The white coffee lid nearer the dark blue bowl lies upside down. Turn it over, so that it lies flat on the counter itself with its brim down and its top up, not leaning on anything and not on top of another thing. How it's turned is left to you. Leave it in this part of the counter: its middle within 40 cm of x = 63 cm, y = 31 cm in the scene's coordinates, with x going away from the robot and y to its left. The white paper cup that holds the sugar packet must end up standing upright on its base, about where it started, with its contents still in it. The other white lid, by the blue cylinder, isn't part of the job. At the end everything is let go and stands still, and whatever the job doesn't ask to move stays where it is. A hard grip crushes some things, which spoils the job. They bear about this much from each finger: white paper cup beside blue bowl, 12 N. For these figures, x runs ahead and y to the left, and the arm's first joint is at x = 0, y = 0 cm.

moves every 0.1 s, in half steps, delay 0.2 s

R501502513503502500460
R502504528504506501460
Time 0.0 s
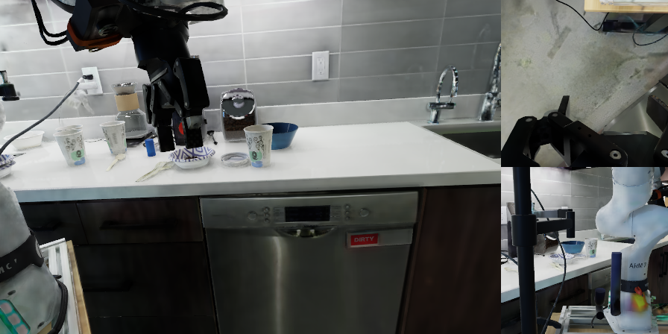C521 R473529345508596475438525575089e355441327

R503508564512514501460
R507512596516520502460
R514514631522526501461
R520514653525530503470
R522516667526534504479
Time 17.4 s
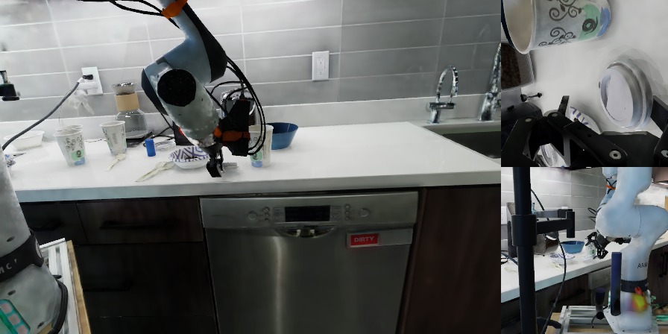C521 R475565450510565575492576435090e409433362

R488438452
R485416449
R484400451
R480410463
R478424472
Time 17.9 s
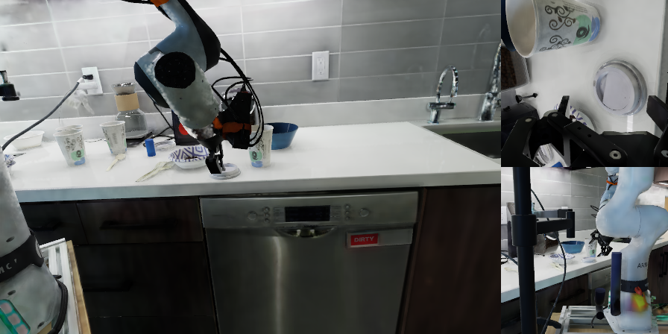C521 R476559443510569572491573432090e405431356

R479452485
R481474491
R486490495
R490496497
R490498500
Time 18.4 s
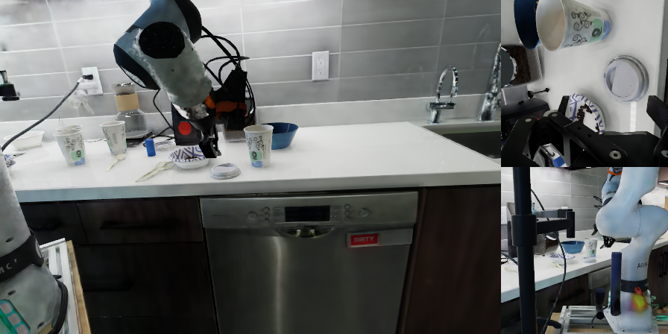C521 R475548439511567573491574433090e396430345

R492496501
R493496503
R493494503
R492494504
R491496506
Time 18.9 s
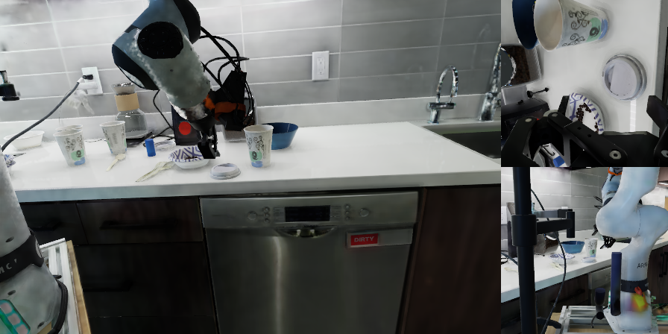C521 R474548438511567573491574433090e395430345

R494498505
R496500505
hold
hold
hold
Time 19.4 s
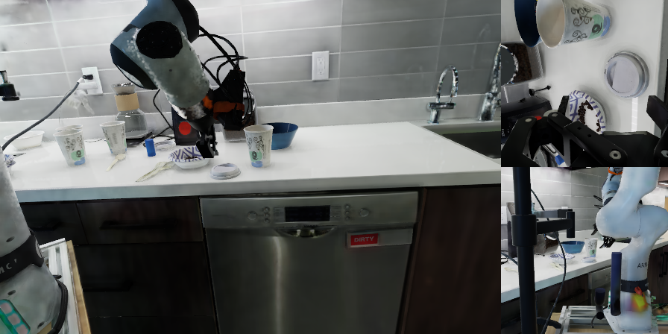C521 R473548438510567574490574434090e395430344

hold
hold
hold
hold
hold
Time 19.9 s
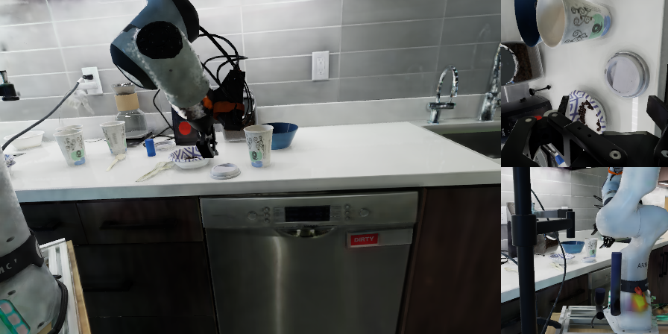C521 R473548438510567574490575434090e395430344

hold
hold
hold
hold
hold
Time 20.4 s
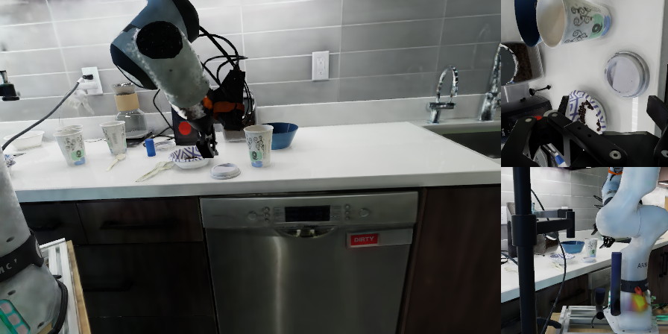C521 R473548438510567574490575434090e395430344

hold
hold
hold
hold
hold
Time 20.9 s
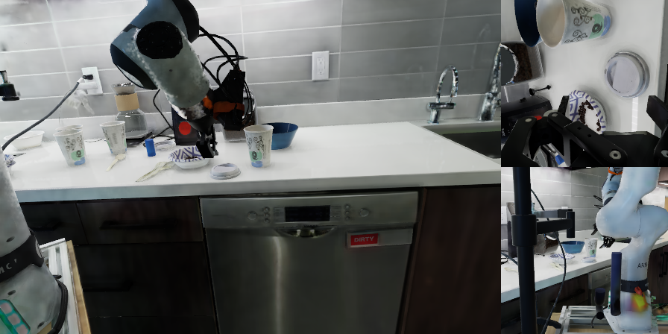C521 R473548438510567574490575434090e395430344

done
